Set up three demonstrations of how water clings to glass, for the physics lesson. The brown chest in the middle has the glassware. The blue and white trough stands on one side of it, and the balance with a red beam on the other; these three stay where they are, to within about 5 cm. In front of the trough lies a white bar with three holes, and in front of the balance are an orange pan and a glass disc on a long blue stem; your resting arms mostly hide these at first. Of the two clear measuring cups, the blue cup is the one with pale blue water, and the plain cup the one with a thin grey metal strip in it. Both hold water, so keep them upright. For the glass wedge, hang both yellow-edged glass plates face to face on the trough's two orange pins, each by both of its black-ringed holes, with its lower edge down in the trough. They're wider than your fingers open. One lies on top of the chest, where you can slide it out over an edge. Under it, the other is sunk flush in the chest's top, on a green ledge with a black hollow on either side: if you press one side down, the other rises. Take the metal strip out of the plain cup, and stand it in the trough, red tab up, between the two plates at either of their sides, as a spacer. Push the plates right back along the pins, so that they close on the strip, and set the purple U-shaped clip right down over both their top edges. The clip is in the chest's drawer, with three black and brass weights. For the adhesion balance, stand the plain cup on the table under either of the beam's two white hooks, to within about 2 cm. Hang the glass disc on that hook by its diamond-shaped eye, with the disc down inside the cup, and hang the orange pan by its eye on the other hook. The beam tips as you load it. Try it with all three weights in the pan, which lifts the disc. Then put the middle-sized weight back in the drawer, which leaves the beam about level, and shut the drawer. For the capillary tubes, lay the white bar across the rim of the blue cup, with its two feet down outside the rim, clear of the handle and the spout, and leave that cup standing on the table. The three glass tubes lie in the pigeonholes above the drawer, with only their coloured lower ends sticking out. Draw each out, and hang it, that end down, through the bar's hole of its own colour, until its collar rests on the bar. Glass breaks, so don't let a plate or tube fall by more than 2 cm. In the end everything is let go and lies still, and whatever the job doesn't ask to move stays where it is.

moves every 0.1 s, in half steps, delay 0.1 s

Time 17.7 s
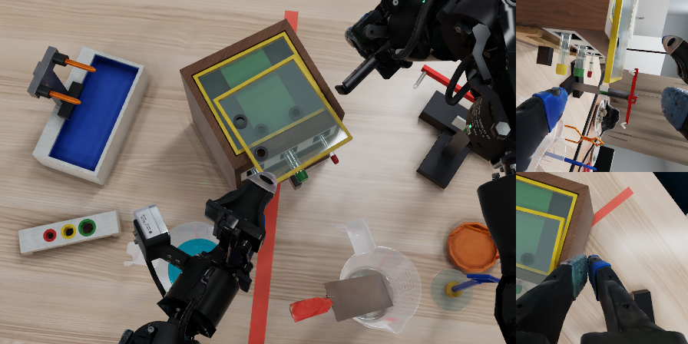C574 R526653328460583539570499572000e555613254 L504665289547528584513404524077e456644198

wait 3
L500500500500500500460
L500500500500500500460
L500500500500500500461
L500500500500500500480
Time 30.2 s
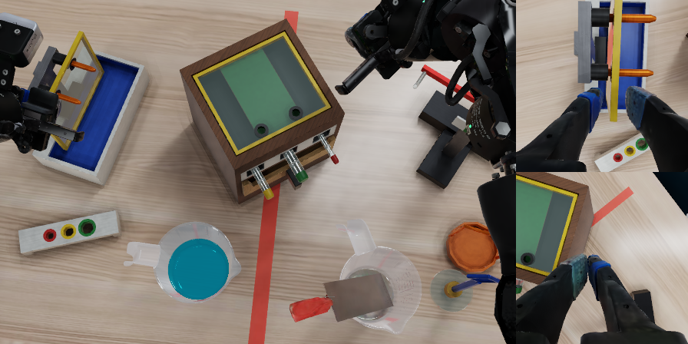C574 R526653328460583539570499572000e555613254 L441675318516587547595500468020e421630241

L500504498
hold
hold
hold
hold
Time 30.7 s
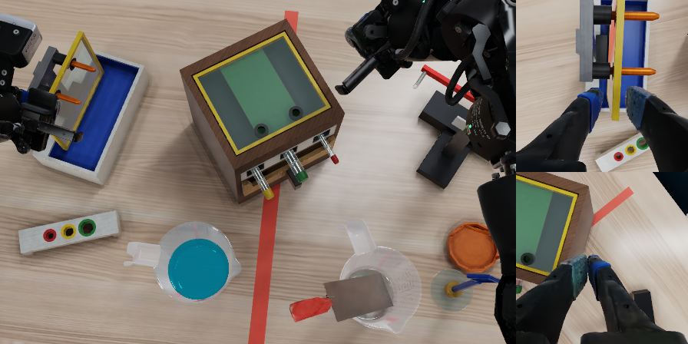C574 R526653328460583539570499572000e554614254 L440675318516587547595500468020e420629241

R473512494 L498480488500500502509
R446524487 L495462478502502502509
R435528482 L493456481504502501505
R444540485 L506470483507508509500
R454552490 L526482484514518514500
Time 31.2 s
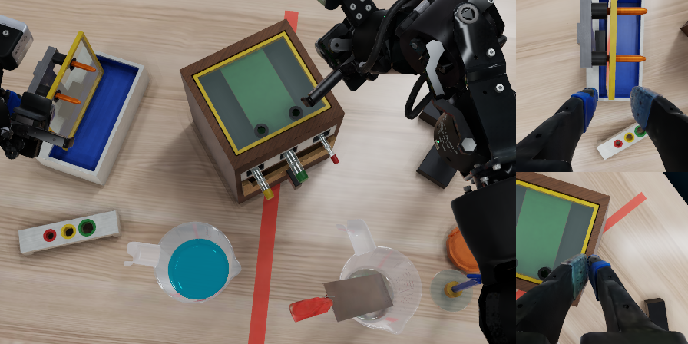C574 R515659326460582540570499572000e551618253 L441668314514586549593506463028e417628238

R466548488 L527490488512516513500
R483526492 L529496488512518515500
R500508500 L533494492517524518500
R504504501 L543496486519528520500
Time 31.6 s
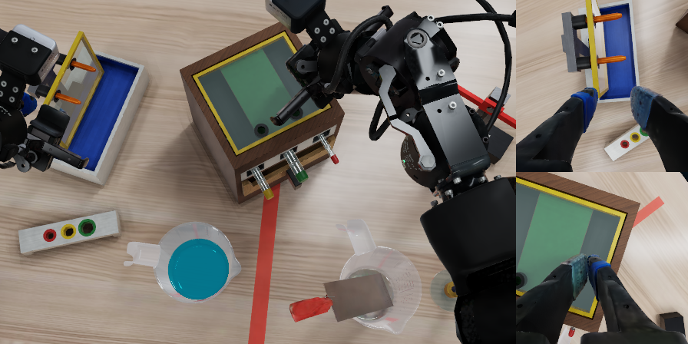C574 R511663324459583539569500572000e549620253 L446666312512583555586518453028e416628236

L543496486519528520500
L545496486519528520500
L545496488519528520500
L545496486519528520500
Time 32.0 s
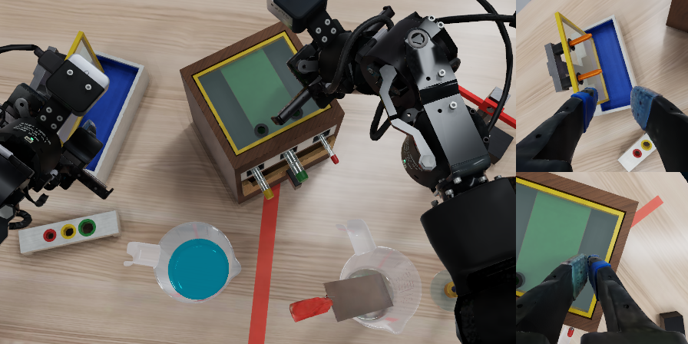C574 R511664325459583539569500572000e549620253 L454665311511575565569541441028e416628235

L545496486519528520500
Re508490503 L546496484517528520500
Re508490503 L548496483517528520500
R504498501 L548496485519528518500
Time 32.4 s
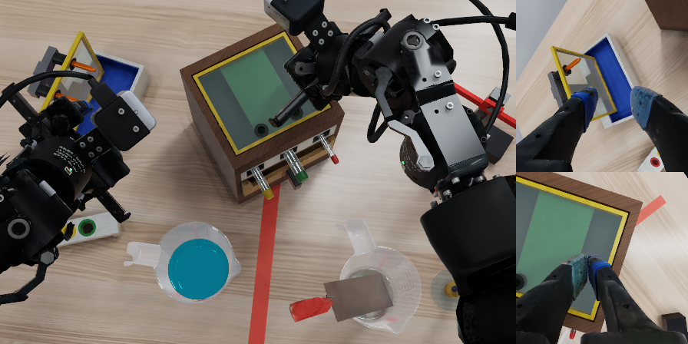C574 R510664324460583539569500573000e550619253 L462664308512568573550559436028e416628234

R502496502 L548494485519528518500
L547496486517528520500
L550496485517530520500
L549494487519530518500
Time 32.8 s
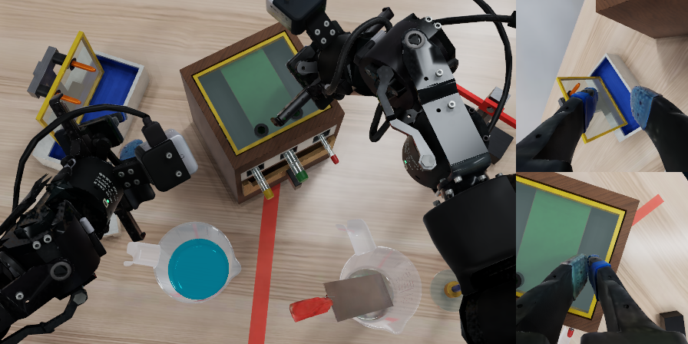C574 R511664324460583539569500572000e550619253 L470663306517560578527573438028e418630235

L549492487519528518500
L547494486517528520500
L548494485517528520500
L547494486519528520500
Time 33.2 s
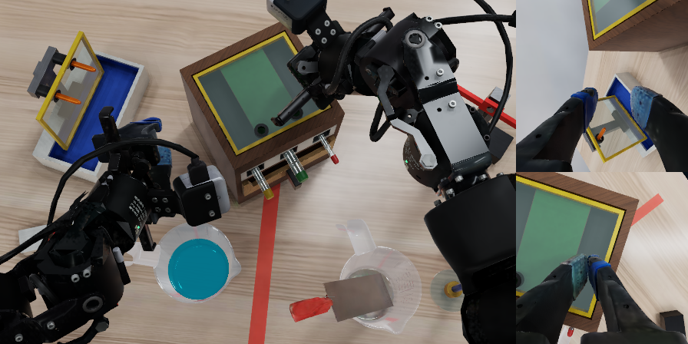C574 R511664324460583539569500572000e550619253 L478661304523553582503584445028e419630237

L547492486519530518500
L547494486517530518500
L545494488519528520500e513510504
L529496492510516511500e510510501
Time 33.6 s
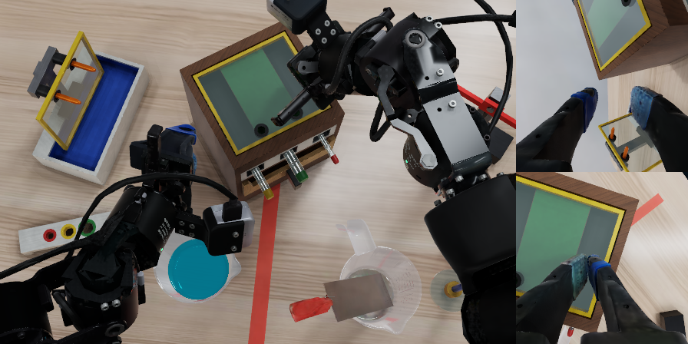C574 R511664324460583539569500572000e550618253 L486659303532545583483589458028e420631238

L523500491507512509500
L527500490510516513500
L531500490510518511500
L518498496507510505500
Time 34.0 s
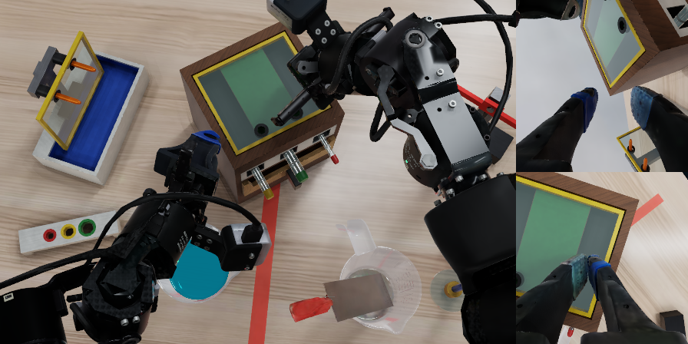C574 R511664324460583539569500572000e550618253 L491659301536543583473590465028e422632239

L514498496505508505500
L516498496505510507500
Re506492503 L520498495507512507500
Re506490503 L517498494507512507500
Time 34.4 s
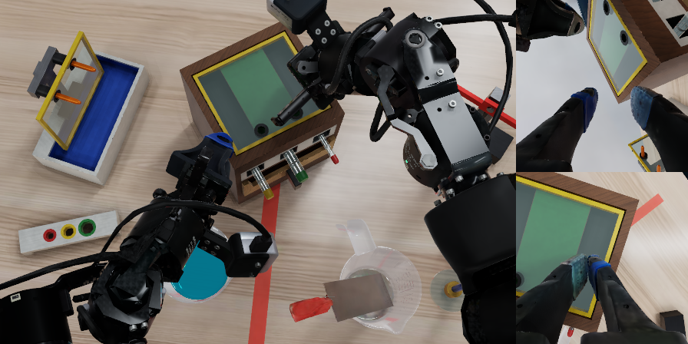C574 R511664324460583539569500572000e550618253 L493659300540541582465590472028e423632240

L517500494505510507500
L514498496505508505500
L510498497502506502500
L504500497
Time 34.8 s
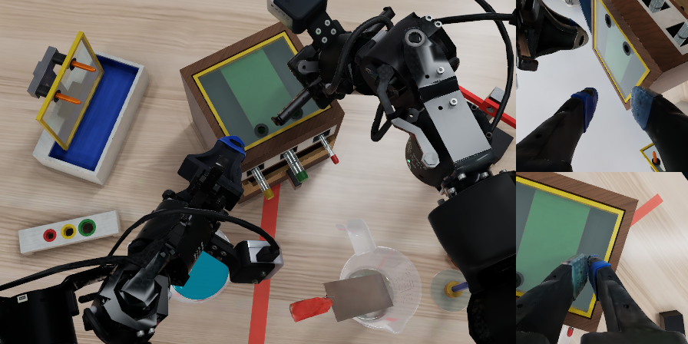C574 R511664324460583539569499572000e551617253 L495659300542540581462589476028e423632241

hold
hold
hold
hold
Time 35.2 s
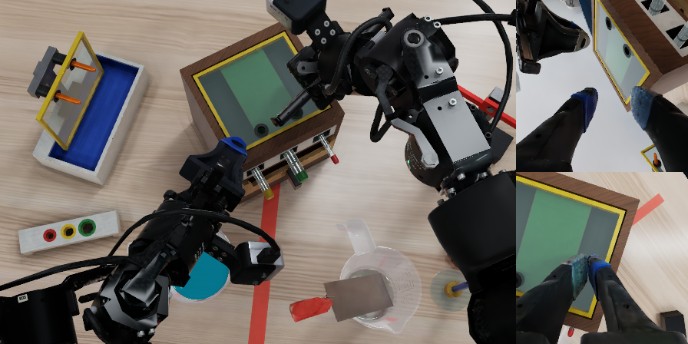C574 R511664324460583539569500572000e551617253 L496659300542540581462589476028e423632241

hold
R500508502
R502518502
R502516500
R500516498
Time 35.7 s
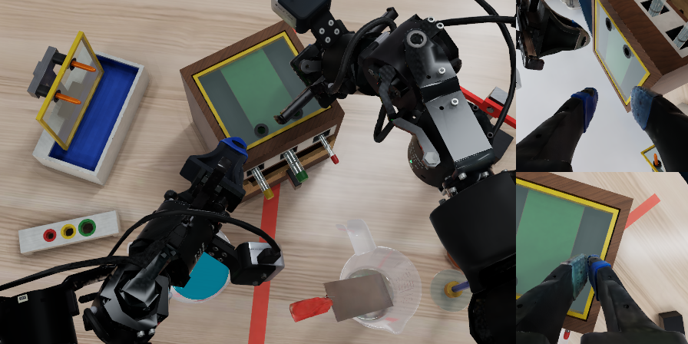C574 R513665325461583540571499571000e551617254 L496659300543540581462589476028e423632241

R494516497
R497516496
R497518496
R497520496
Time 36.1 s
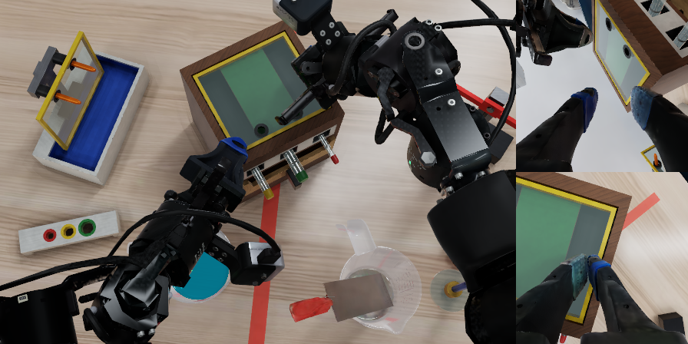C574 R513667326460582541570499571000e550618254 L496659300543540581462589476028e423632241

R497522494
R497516494
R497514492
R497514492
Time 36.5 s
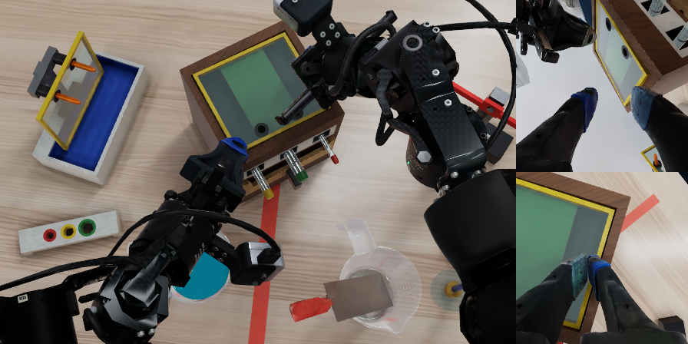C574 R512668327460582541571499571000e549618254 L496659300543540581462589476028e423632241

R497512492
R499512492
R499512490
R497510492
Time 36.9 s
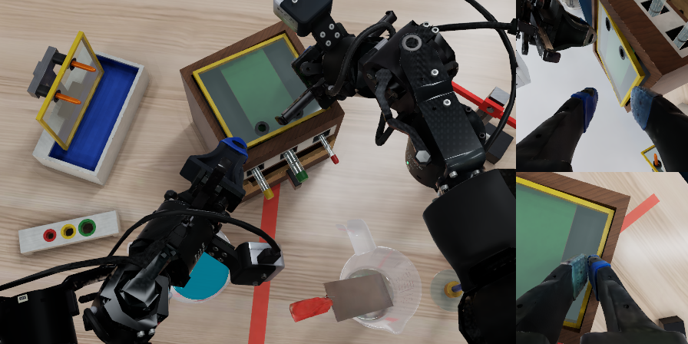C574 R512668327460582541570499571000e549618254 L496659300543540581462589476028e423632241

R499510492
R499508492
R499506494
R499506494
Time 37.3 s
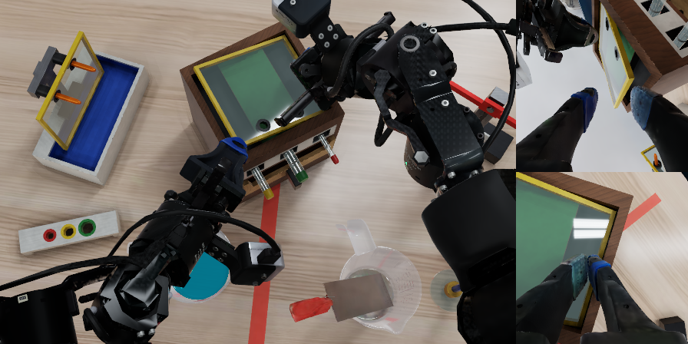C574 R512669326460582541570499571000e549618254 L496659300543540581462589476028e423632241

R501506496
R502504498
hold
hold
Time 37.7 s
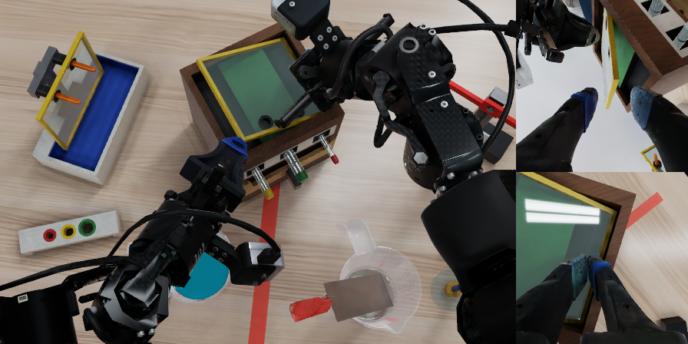C574 R512669326460582540570499572000e549618254 L496659300543540581462589476028e423632241

L504508512498502498494
L509516523495504495494
L503512520
L504506518497502496500
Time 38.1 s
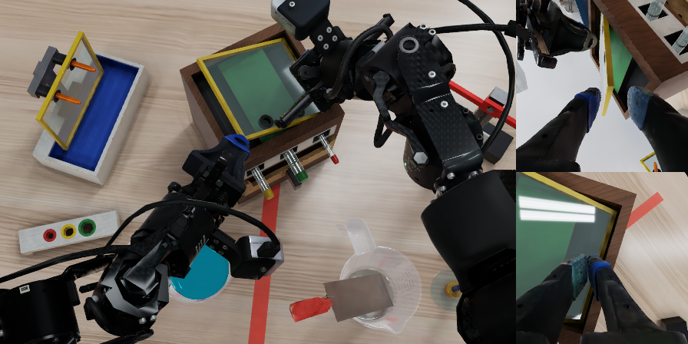C574 R512669326459582540570499572000e549618254 L496661302545542579462589475023e424631242

L507506521497504494500
L505506524497502494500
L502504514
L504502512500502498500
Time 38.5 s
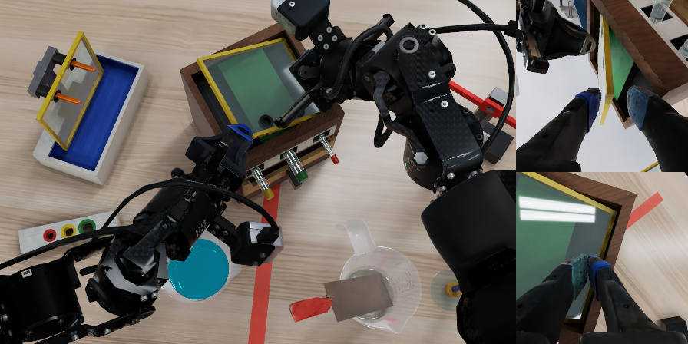C574 R512669326459582540570499572000e549618254 L498662305548542577463589474023e425631244

L506504513499502496500
L506504515497502496500
L506506513
L504502516497500496500
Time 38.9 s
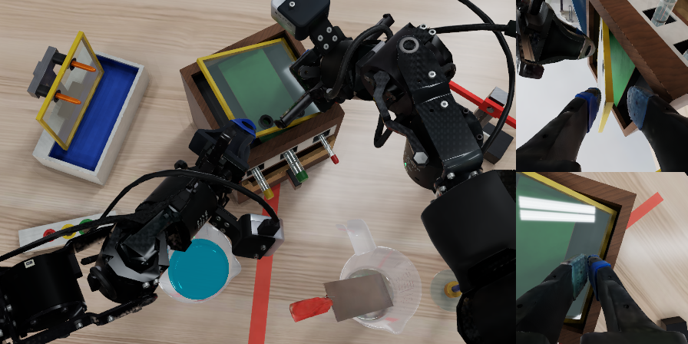C574 R512669326459582540570499572000e549618254 L499664307550542575464589474023e425631245

L503502510
L501498506
hold
hold
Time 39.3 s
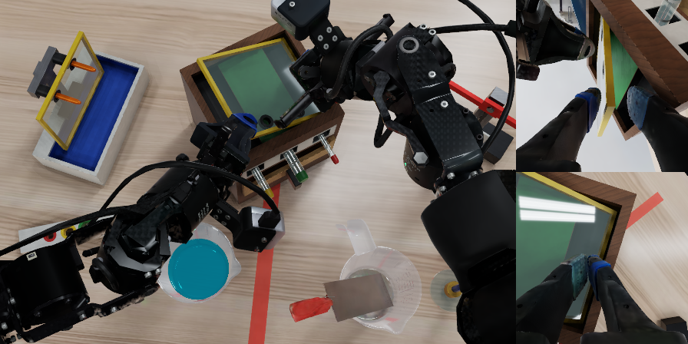C574 R512669326459582540570499572000e549618254 L499664308551543575465590473023e426631245

L500498502502500498478
L500498502500500500478
L498502500500500502490
L498504498498500500495
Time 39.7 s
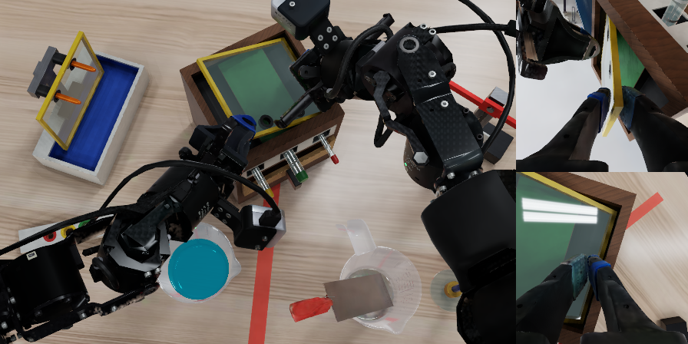C574 R512669326459582540570499572000e549618254 L500663309551541575465590475007e426631245

L498504498498500500495
L498502500498500500495
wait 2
L500504498
hold
R517478494500502500528
R535454487500502500528
R547436488502502500521
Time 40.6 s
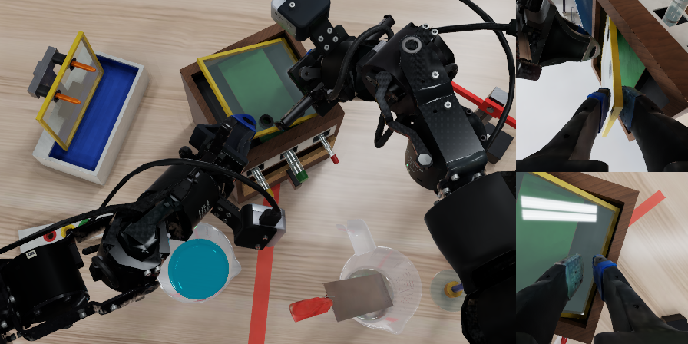C574 R514667322460584537569500573024e552618252 L500663309552541575466590474007e426631246

R527444504508504503500
R515450494515508508500
R520458469515510510500
R536462455515512510500
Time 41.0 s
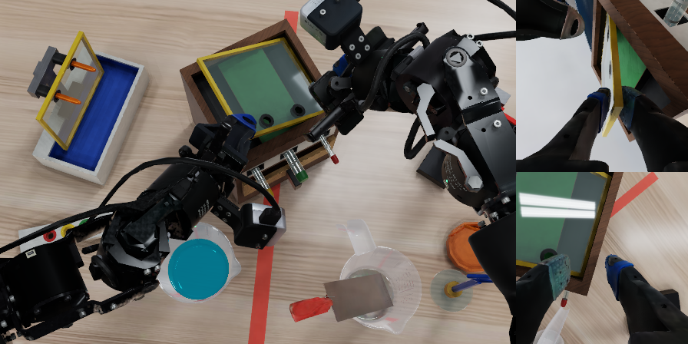C574 R523663315463583540573499569028e562619245 L500663309552541575466590474007e426631246

R521466479513508508500
R511464478513508508500 L498488498504500499495
R520462467515512510500 L498474498508500497495
R534466453517514510500 L496464497507500495495
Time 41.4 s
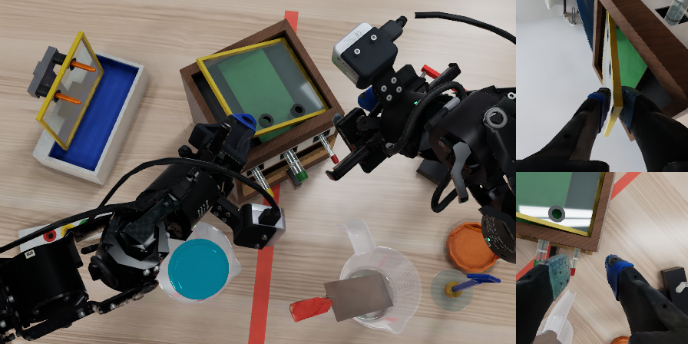C574 R529662305463581546577499564028e571620234 L499661308552540576466591475005e425630245

R521468477515508508500 L496472499505500495496
R515466476515506508500 L485462494505500491496
R522462467517512510500 L472446490505498489496
R538468453515514506500 L464436489507496489496
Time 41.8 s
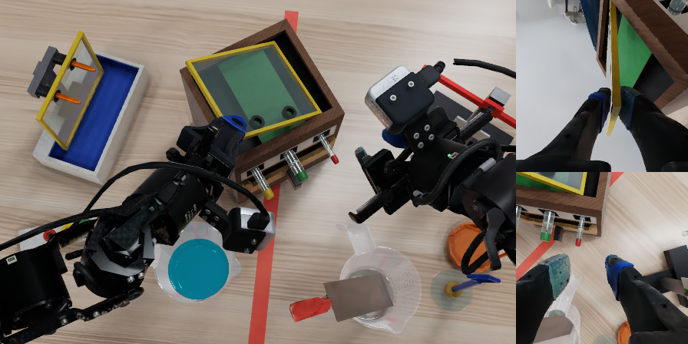C574 R534661296464578551581499558028e578617223 L494657306552540575468591473005e421628243

R519468477515508506500 L481448496509498491496
R517468478515508506500 L487460506506494485496
R524464467517512508500 L483464510499488476496
R538470453515514506500 L476464513499484474496
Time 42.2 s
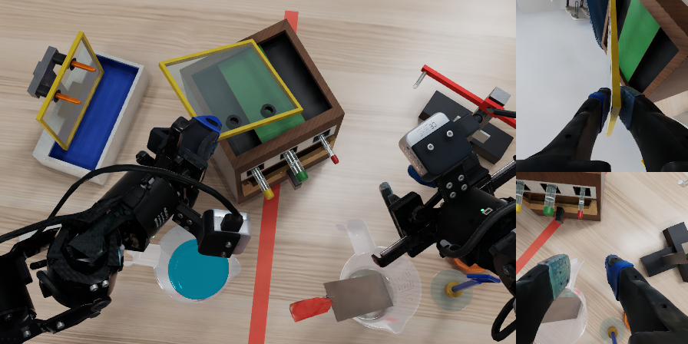C574 R539660287465575556584499554028e583612213 L490654305551539577476592469005e417626240

R519470477515508504500 L485468512504490483496e494502487
R519472477515508504500 L491470509504492483496
R524466467517510508500 L487472512499488478496
R540472450515514504500 L486468514499486474496
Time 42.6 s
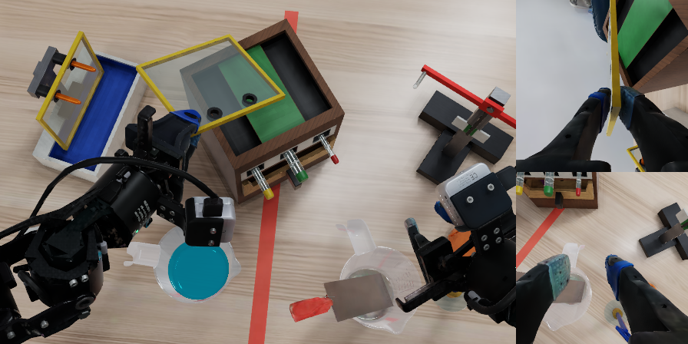C574 R546658277467570563588499547028e586598204 L485653307548538579491592461005e415625238

R519476473512508502500 L490470513504490483496
R516480472510506503500 L491472511504490483496
R522472465515510506500 L489474510499488478496
R538478449513514504500 L483474512499486476496
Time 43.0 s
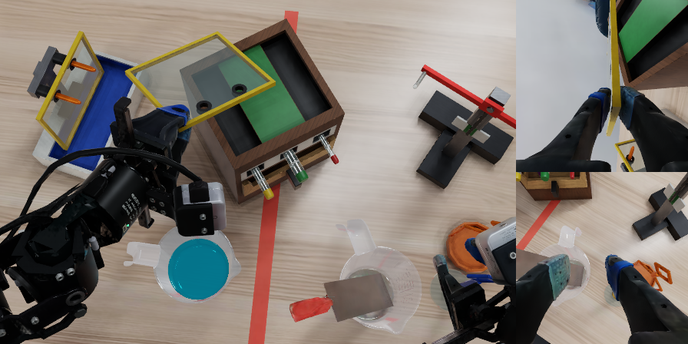C574 R550657269469568567591499542028e586586201 L483653308546537581503590457005e415625236

R519480473510508503500 L489474512504490485496
R504484499508502501500 L487476512501488480496
R494478519512500502500 L482476513494482471496
R494478519510500501500 L476476513492478467496
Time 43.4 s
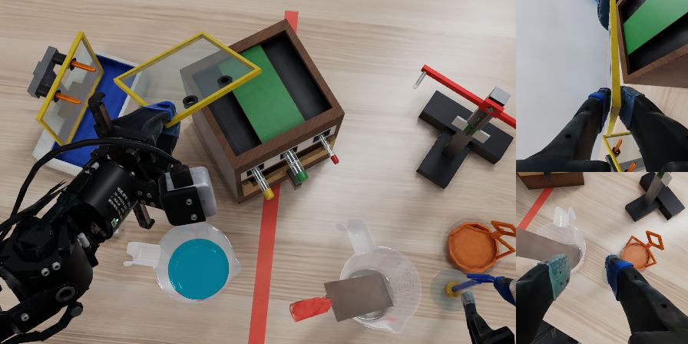C574 R554657263472567569592499539028e585579200 L479653309543537582519585451005e414625235

R496480517510500501500 L476478513494478467496
R494478517510500501500 L480480513494478467496
R496484515508500501500 L479482511492478467496
R497490510 L477484511492478467496
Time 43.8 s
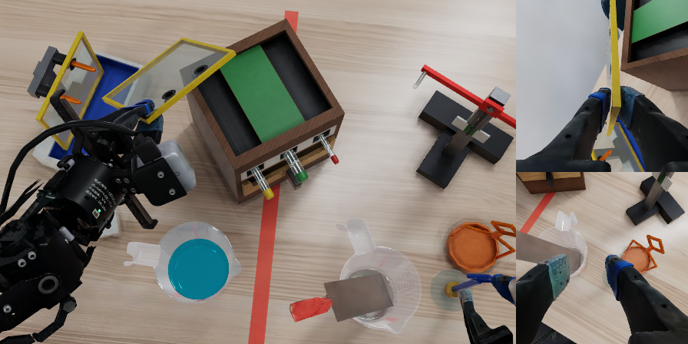C574 R553656264471566570592499539028e585579200 L474653309537539584544572447005e413626232

R501492508 L477486511492478467496
R503496504 L477488511492478469496
L475490511490478469496
L475492509490478469496e504512481
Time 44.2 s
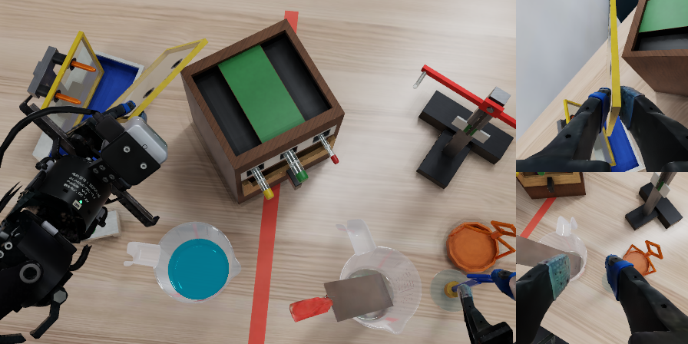C574 R553655265471564571592499539028e585579200 L470656309533543584566553447005e413626230

L473492512492478469496e506512481
L471496512490478467496
L467502510488478469496
L463504513488478471496
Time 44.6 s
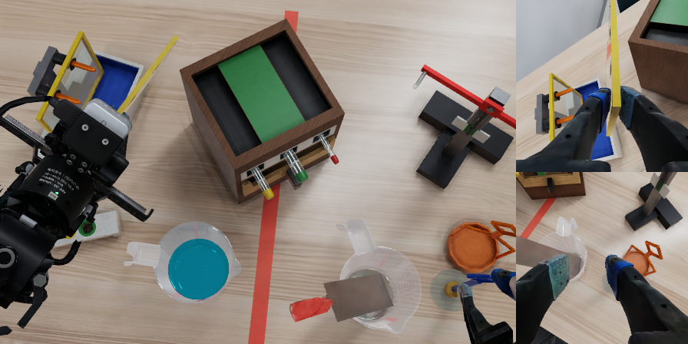C574 R553655265471564571592499539028e585579200 L464659310531548582582530452005e413628226

L461508513488478471496
L459514513488478471496
L461516513488480473496
L473506512496486484496
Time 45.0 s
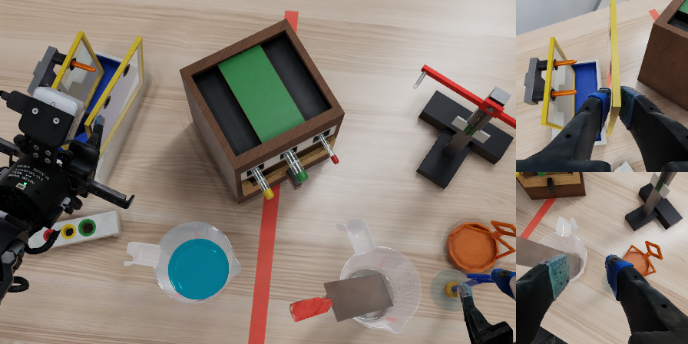C574 R553655265471564571592499539028e585579200 L457665310529554579592506462005e414628224

L483504512503492494496
L490508513505496495496
L489510512503496496496
L491508509
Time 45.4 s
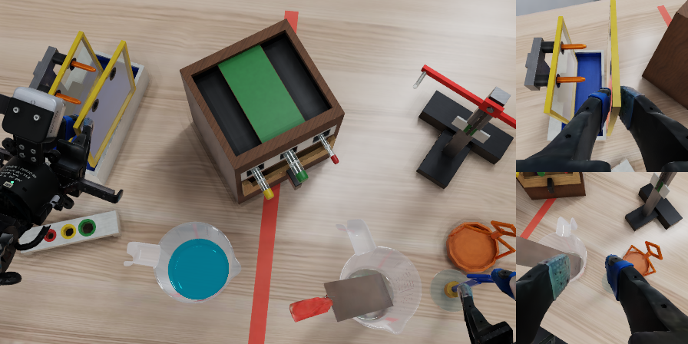C574 R553655265471564571592499539028e585579200 L453669311528555579594503465005e414629223

L497502508504498497496
L497502508
L497498510506498497496
L498498512505498495496
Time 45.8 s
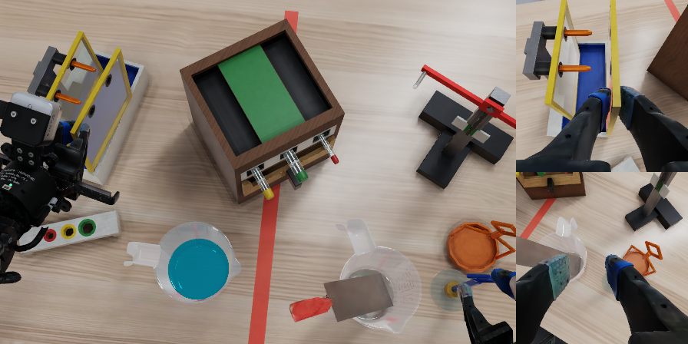C574 R553655265471564571592499539028e585579200 L452672311528555579594501466005e415630223

L497498510
L497496508
L499494506
L499494506
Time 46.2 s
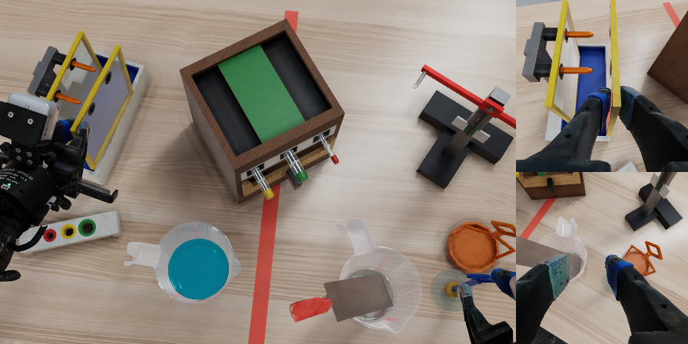C574 R553655265471564571592499539028e585579200 L452672312529553580594500466005e415630223

L499492506
L499492506
L501492506
L501492504
L501494504
L501496504
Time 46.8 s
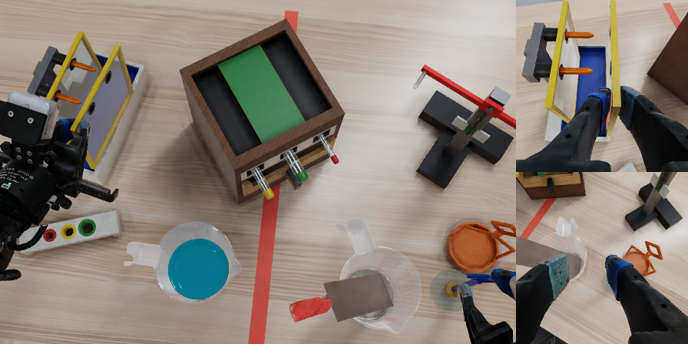C574 R553655265471564571592499539028e585579200 L452672312529553580594500466005e416630223

L498496502
hold
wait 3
L497502508510498497496
L496506513517498494496
